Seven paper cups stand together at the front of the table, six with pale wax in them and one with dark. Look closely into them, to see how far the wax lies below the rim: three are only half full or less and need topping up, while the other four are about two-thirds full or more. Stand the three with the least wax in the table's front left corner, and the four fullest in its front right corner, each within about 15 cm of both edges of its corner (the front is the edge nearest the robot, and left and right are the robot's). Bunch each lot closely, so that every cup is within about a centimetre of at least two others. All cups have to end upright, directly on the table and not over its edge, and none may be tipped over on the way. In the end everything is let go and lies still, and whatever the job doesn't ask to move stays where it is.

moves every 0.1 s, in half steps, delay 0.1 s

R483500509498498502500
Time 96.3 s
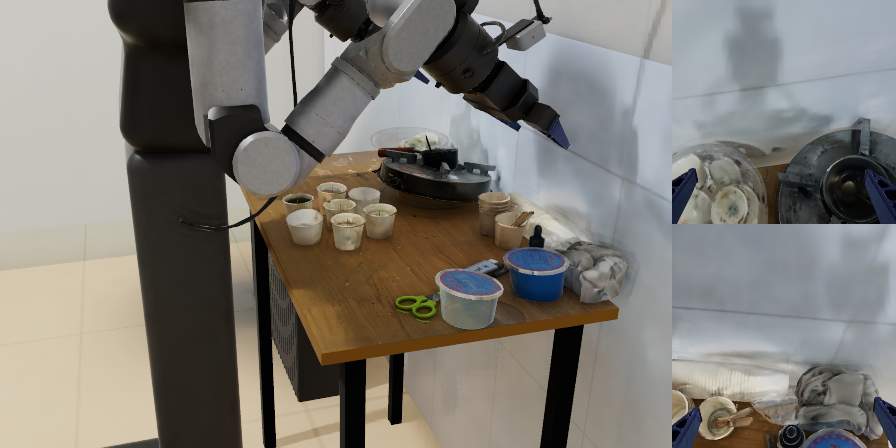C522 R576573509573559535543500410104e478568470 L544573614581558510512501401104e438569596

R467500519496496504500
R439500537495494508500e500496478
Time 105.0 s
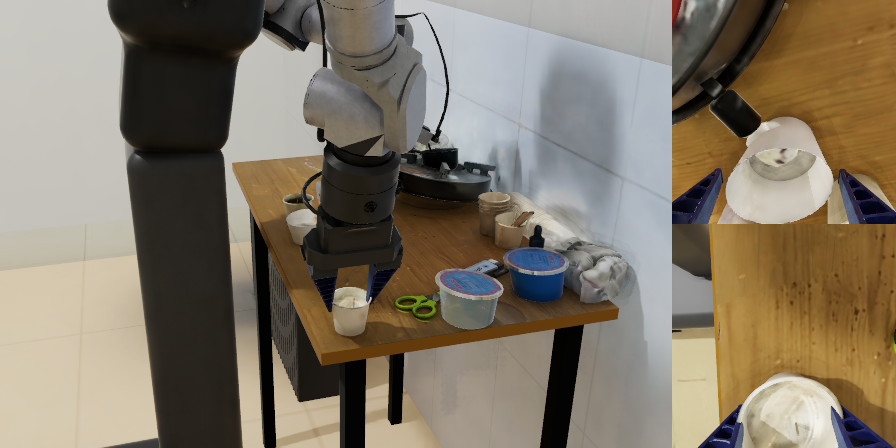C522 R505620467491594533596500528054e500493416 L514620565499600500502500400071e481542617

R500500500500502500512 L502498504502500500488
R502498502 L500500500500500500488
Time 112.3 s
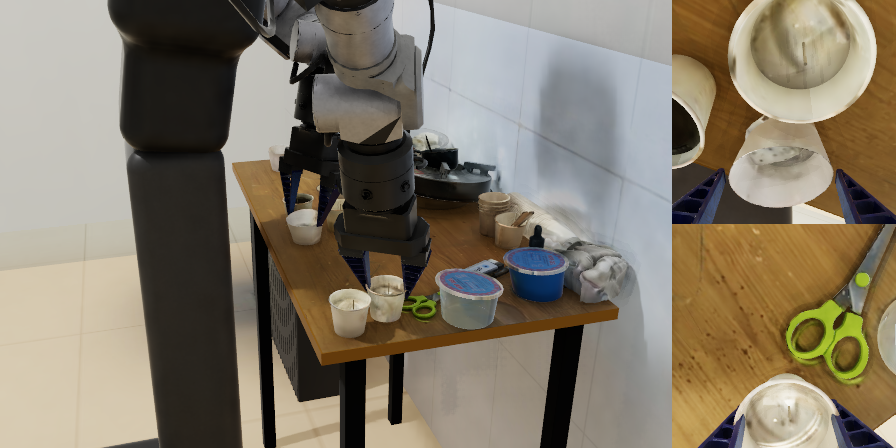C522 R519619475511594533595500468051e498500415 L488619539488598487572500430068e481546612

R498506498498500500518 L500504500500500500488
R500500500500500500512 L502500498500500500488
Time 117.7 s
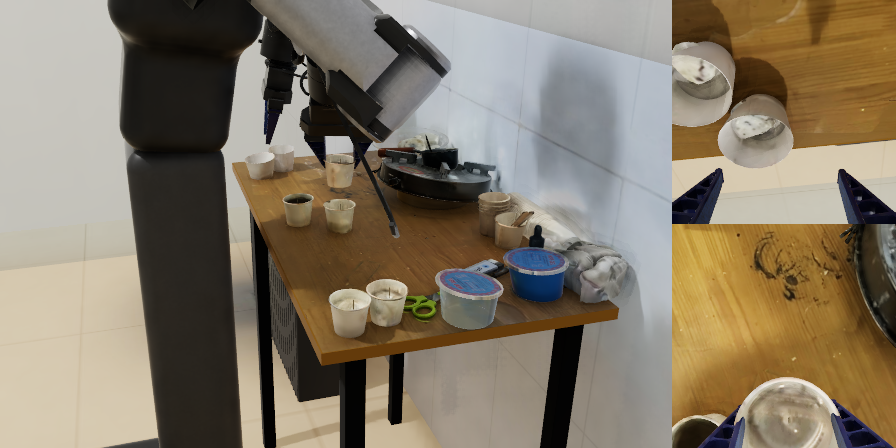C522 R505603565502587549600500495051e519546471 L468606615486599497512498401072e439501652

R545500380500490500500e485462361 L577496414494532478500
R534500379500490500500e471454364 L577498414494536476500e549574486
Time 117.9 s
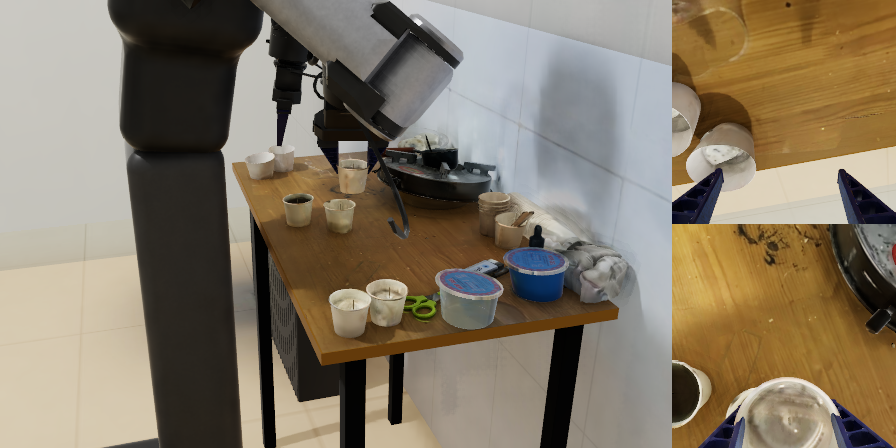C522 R510602554501587549600500500051e520541458 L475605607492600496502496400072e444506652

R520502376502490502500 L571500408494538476500e550578478
R512502373502488502500 L567500404494538476500
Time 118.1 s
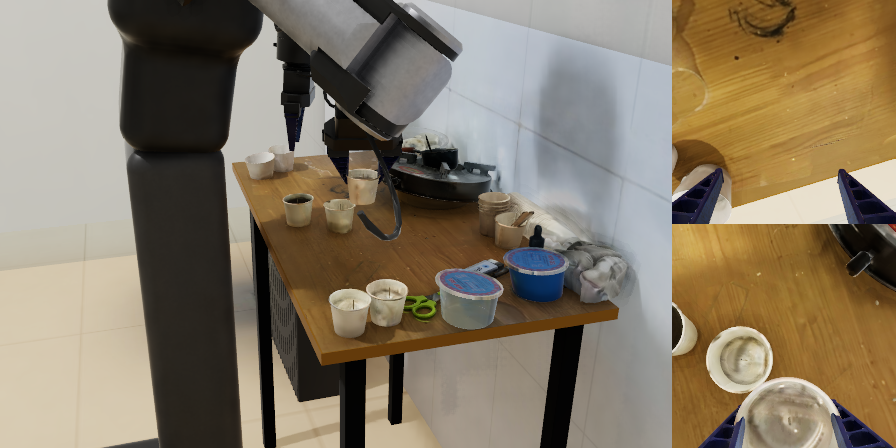C522 R513603541498587550600500504051e517536444 L483605598500600495489495401072e449514650

R494502370500490502500 L558500401494540474500
R484502371498490500500 L554500399494542474500
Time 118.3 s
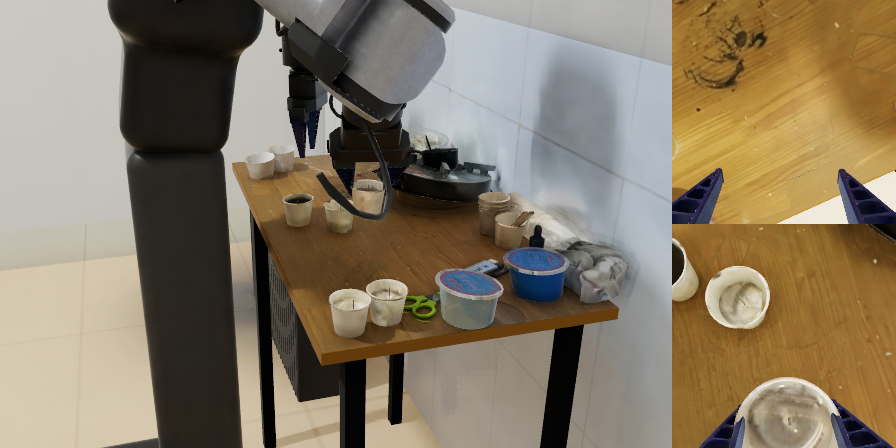C522 R514603528496586550600500508051e512527432 L490606588508599492474494403072e454521647

R466504374498490502500 L544500396494540476500
R462504377500492502500e433388435 L540498397494536476500
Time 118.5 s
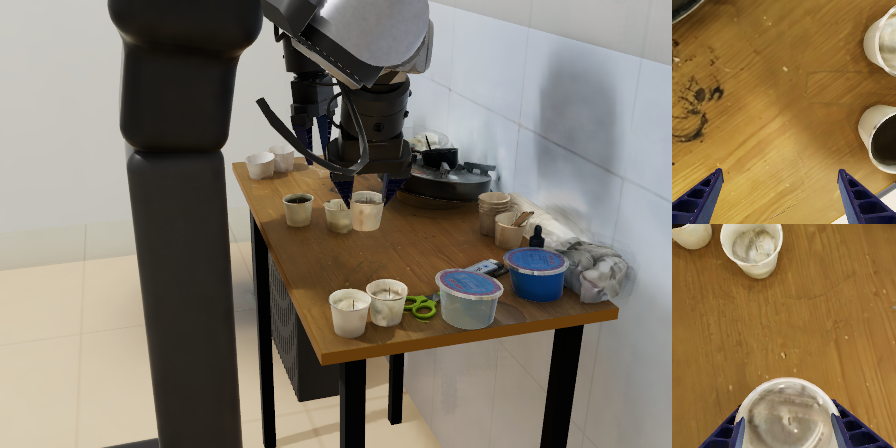C522 R512603515494587550599500513051e506516422 L495606578515598488460495409072e460527643

R454504381500494502500e438388455 L530498403495530482500e542560447
R455504387498496500500 L525500412497526484500e536556445
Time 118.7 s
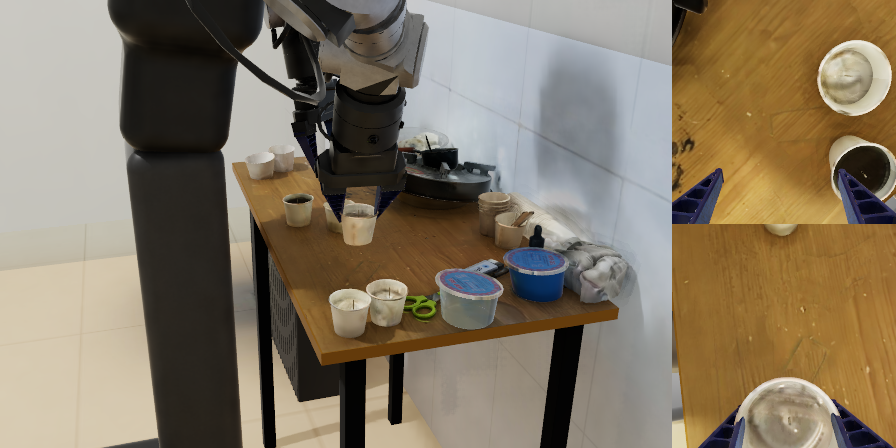C522 R509603505492586550599500516051e501507417 L498606569520597484451496413072e464531639

R458504407498496502500 L521500430497516488500
R462504423 L514500443499512492500
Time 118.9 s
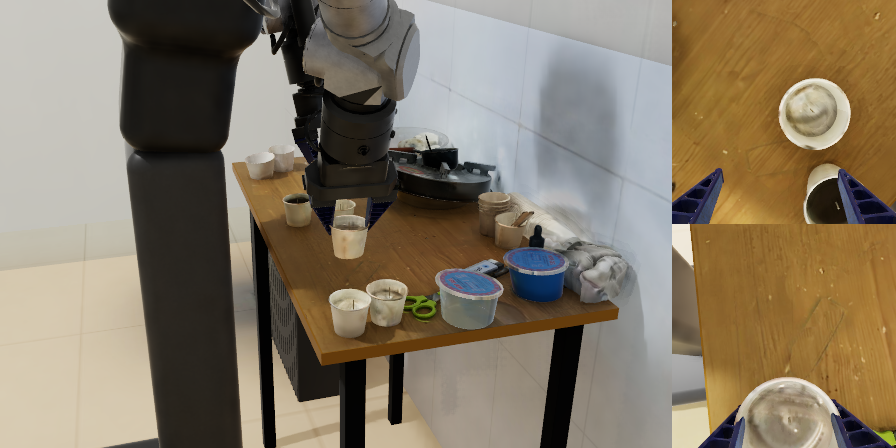C522 R504604492492586550598499518051e496494414 L501606558524595480441498419072e469538633

R478502446 L515500463500508494500
R481502461498500502500 L510500473500506496500
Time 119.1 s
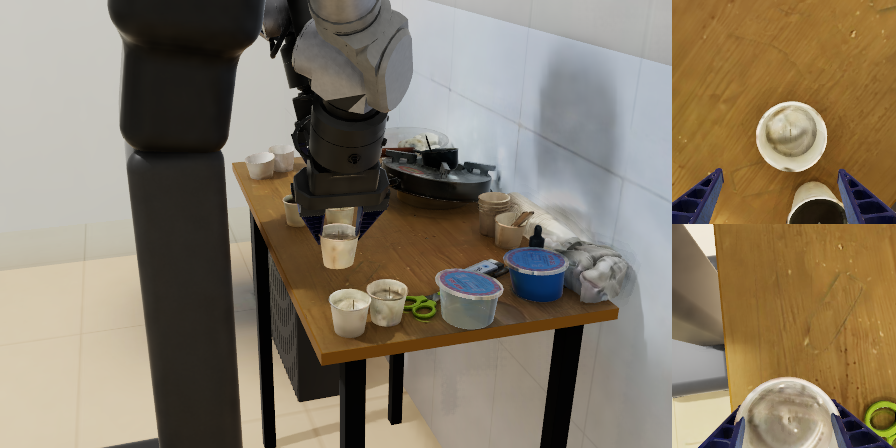C522 R502604486491586550598499519051e494488414 L502606554525595479439499421072e471540629

R491500483 L509500489
R496502494 L506498496
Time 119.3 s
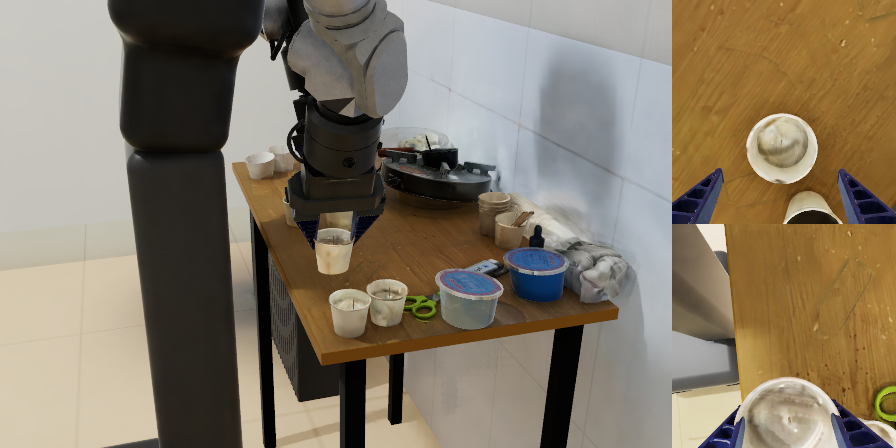C522 R500604482490587549598500519051e493485414 L502606551525594478437499422072e473541627

L506498502
L504498502
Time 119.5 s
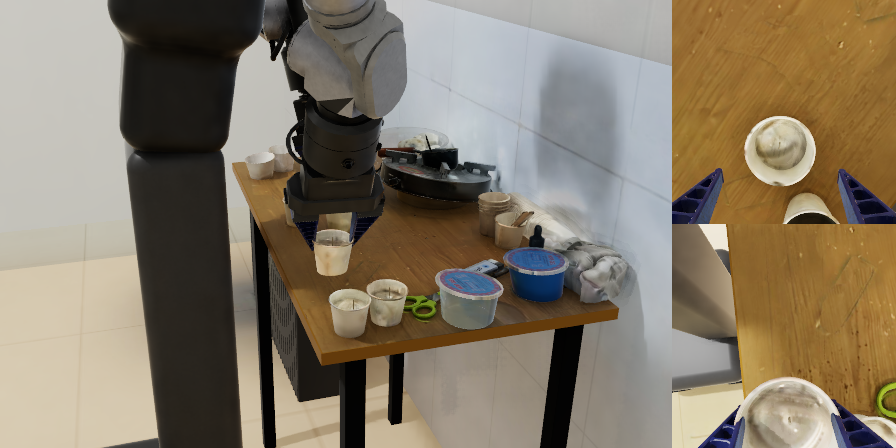C522 R500604481490587549598500519051e493485414 L502606551526594478437499422072e473541627

L504498502
L504498500
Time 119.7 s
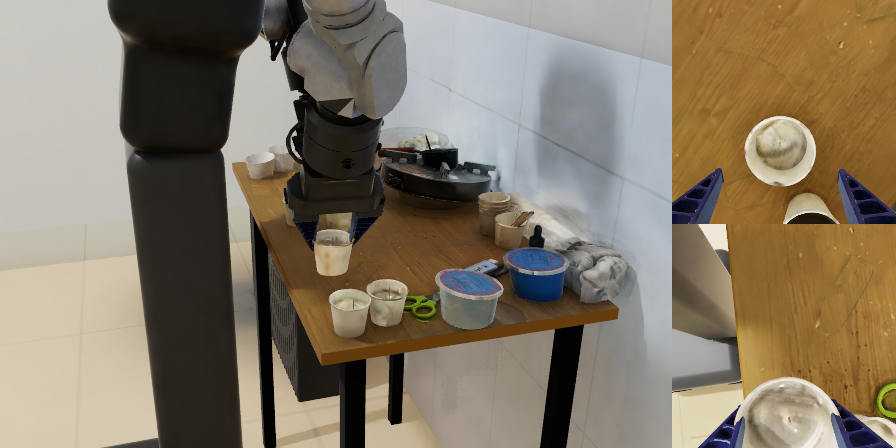C522 R500604481490587549598500519051e493485414 L502606551526594478437499422072e473541627

L504498502
L504498502
L504498500
L504498500
L504498502
L504498502
L504498500
L504498500
L504498502
L506498502
L506498500
L504498500
L504498500
L504498500
L504498500
L504498500
L504498500
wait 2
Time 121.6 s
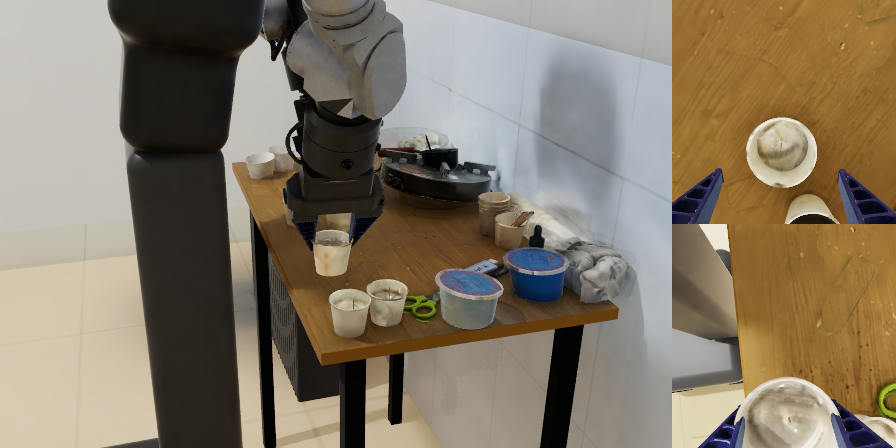C522 R500604481490587549598500519051e493485414 L503606551526594478437500422072e473541627

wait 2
R500514500 L504512498
R500528500 L507526493
R500544498 L504542494
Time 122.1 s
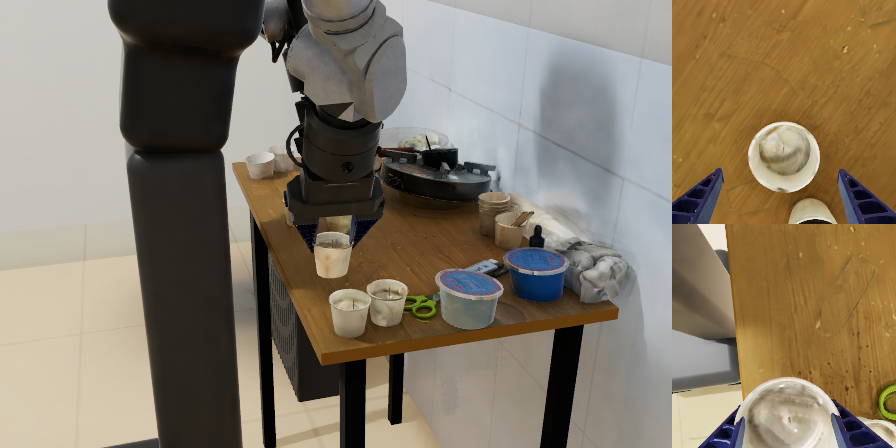C522 R500606482490587549598500519051e493487414 L504607550527594478437500423072e473542626

R500554496 L502552494
R498552496 L498550498
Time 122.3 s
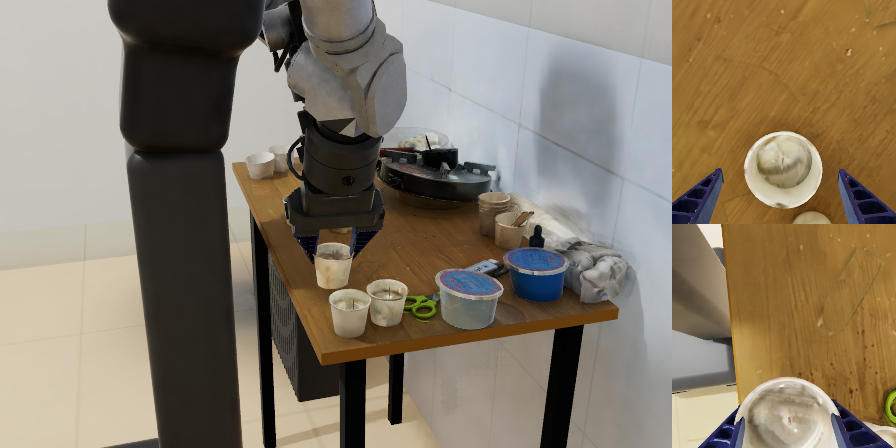C522 R500609482490586549598500519051e494491413 L504610550527594478437500423072e473543626

R498546496 L498544500
R498532496 L498530500500498502494
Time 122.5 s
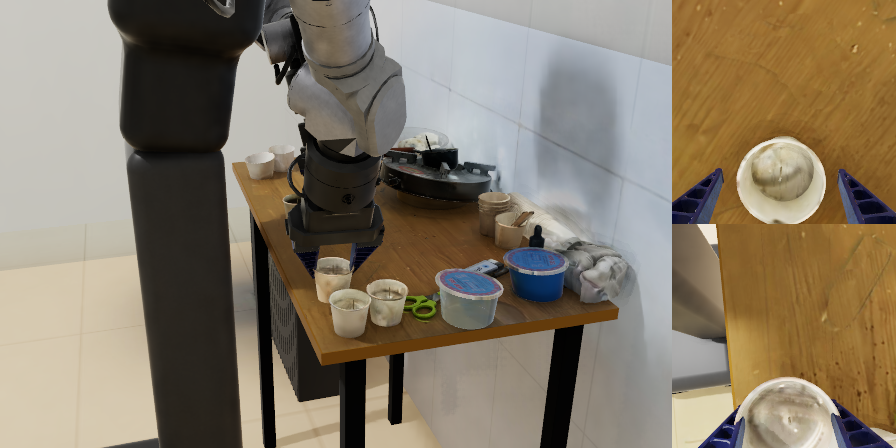C522 R500616482490586549598500519051e493497413 L505616549527594478437500423072e471545625

R498522496 L496520500500498502494
R500510498500500500518 L498510498500500500488
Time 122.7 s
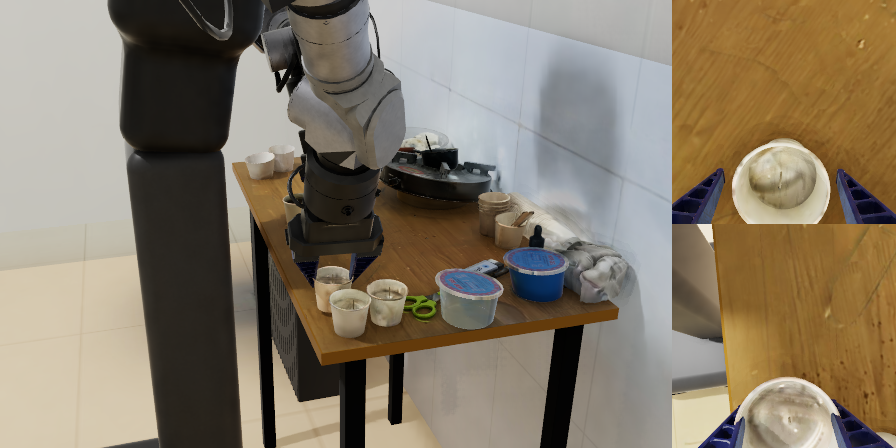C522 R500618482490586549598500519051e493500413 L505619549526594479437500422069e470546624

R498504498500500500518 L498504500500500500488
R500500498500500500512 L498500500498500500488
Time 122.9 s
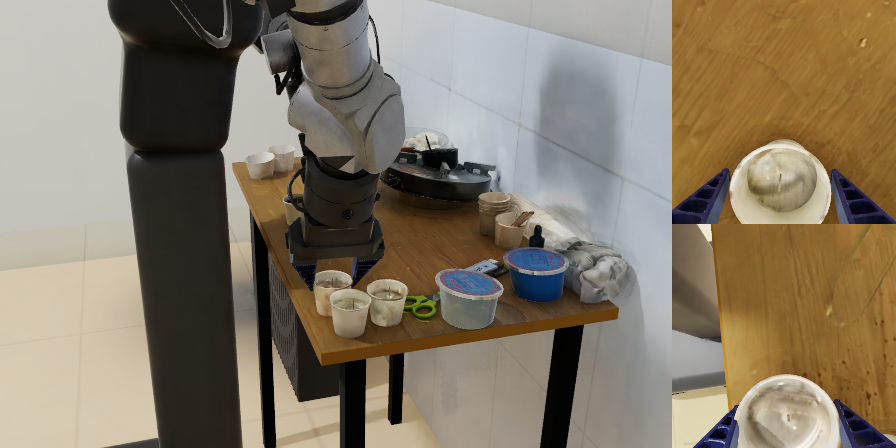C522 R500619482490586549598500519056e493501413 L504620549527594479437500422063e470546624

L498500500498500500488
R500484498 L498480500500500500488
